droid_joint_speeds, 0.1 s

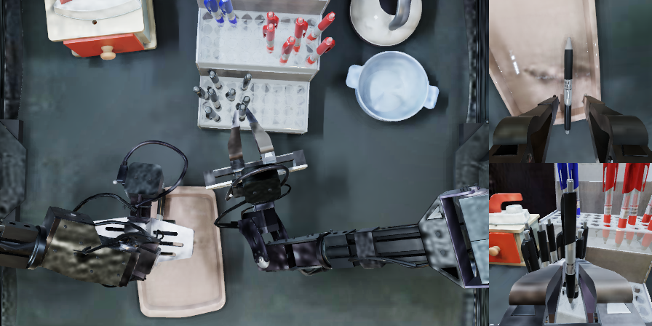R joints 15 35 9 -85 89 136, 87 -2 131, 97 22 -7, 22 -98 -1, 8. L joints -17 8 28 6 55 -108, -92 145 52, 9 0 -100, 7 100 0, 27. Camera 1 1 852, 2 -1 -100, 1 -100 1

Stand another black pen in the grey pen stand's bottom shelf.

[0.00, 0.00, 0.00, 0.00, 0.00, 0.00, 1.00, 0.00, 0.02, 0.05, 0.01, -0.04, -0.01, 0.56]
